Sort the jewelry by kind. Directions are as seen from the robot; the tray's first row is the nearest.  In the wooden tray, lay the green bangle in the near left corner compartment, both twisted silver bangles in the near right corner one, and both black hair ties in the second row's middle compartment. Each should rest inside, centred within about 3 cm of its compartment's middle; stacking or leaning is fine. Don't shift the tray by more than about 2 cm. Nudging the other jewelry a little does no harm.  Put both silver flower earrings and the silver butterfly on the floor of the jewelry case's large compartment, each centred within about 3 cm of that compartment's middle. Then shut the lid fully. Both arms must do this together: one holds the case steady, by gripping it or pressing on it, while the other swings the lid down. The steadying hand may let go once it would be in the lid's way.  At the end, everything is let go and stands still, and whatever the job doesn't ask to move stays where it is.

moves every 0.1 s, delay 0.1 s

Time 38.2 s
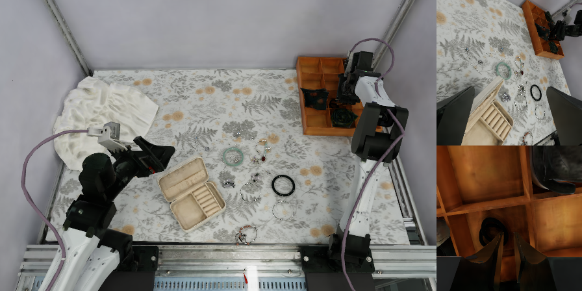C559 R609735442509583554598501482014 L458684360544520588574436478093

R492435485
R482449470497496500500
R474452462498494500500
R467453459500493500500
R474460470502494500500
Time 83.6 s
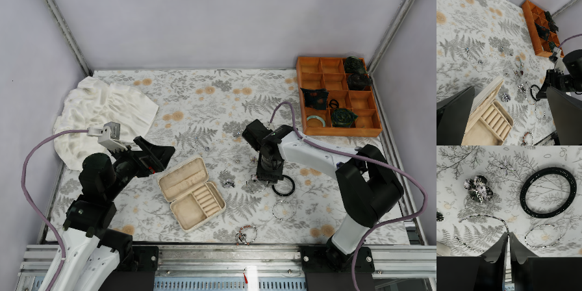C559 R534732356506598518598497480003 L458684360544520588574436478093

R498484501501497502498
R498484501502497502498
R497485502502498503497
R497488502502498503498
R498494500
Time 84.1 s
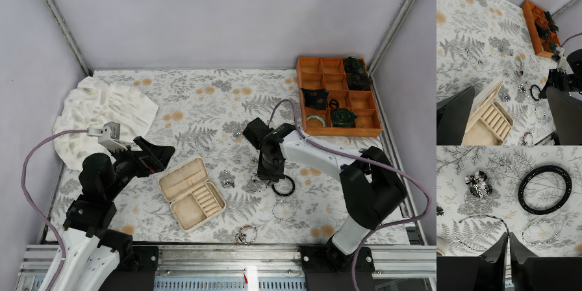C559 R534728356505598520599498483003 L458684360544520588574436478093

hold
R500502499
R500502499
R500502500
R499502500
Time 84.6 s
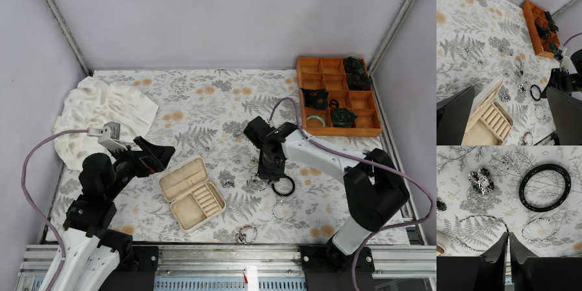C559 R534727355504598519599499484003 L458684360544520588574436478093

R500502500
R500502500
R500502500
R500502500
R500502500
R512500507500498498498
R524498513500496497498
R535495519501493496498
R542493522501492496498
